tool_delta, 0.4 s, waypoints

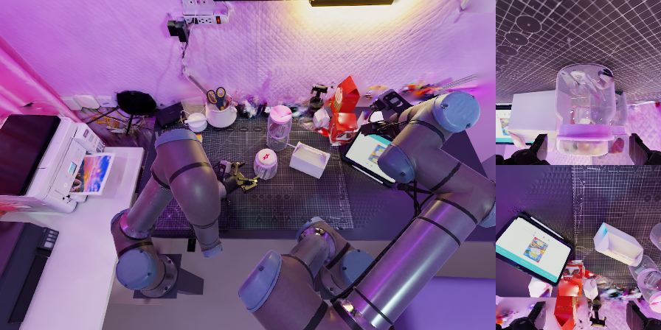R 389 654 467, 2 87 48, -100 1 3, 87. L -7 972 507, 70 33 63, -67 0 74, 87. Camera 1090, -2 88 48, 100 2 0

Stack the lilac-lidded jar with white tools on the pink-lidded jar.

L500500561500500500501
